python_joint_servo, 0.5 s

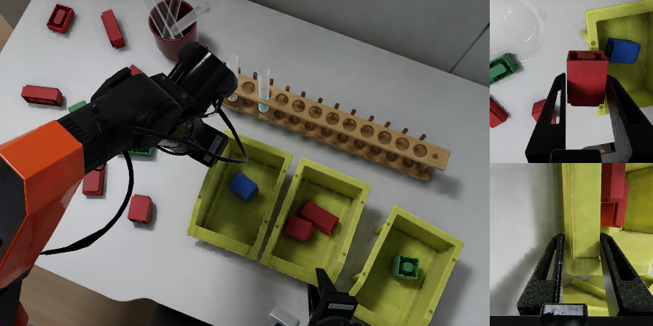R joints 46 124 -20 -73 -13 -62, 285 -44 43, 66 46 -59, 65 3 76, 27. L joints -20 118 -93 47 0 -13, 388 200 140, 23 -9 -97, -10 -99 7, 31. Camera 178 29 937, 25 12 -96, 42 -91 0
right.servo_j([0.808, 2.161, -0.345, -1.270, -0.223, -1.084])
right.gripper.move(0.027)
left.servo_j([-0.345, 2.051, -1.623, 0.823, -0.004, -0.219])
left.gripper.move(0.031)

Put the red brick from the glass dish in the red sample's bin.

right.gripper.move(0.014)
left.servo_j([-0.515, 2.113, -1.790, 0.947, -0.174, 0.253])
left.gripper.move(0.019)
